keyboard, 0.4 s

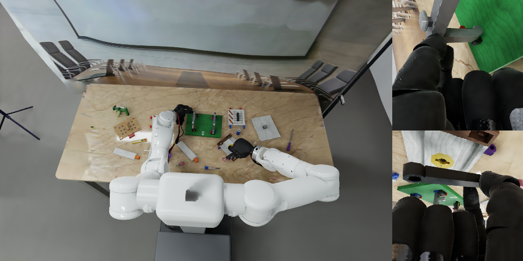R 194 1239 512, -57 80 -20, 48 13 -87, 12, tips 13 -134 184, 14 -155 183, -3 -130 114, 11 -124 105, 25 -126 96. L -33 1222 794, 97 3 22, -16 76 63, 0, tips 0 152 192, -7 147 178, -25 138 99, -4 131 97, 12 130 94. Camera 1308, -1 88 47, 100 1 0

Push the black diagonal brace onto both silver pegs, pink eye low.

R> a36 r21 w22 i3 q7 l7 x12
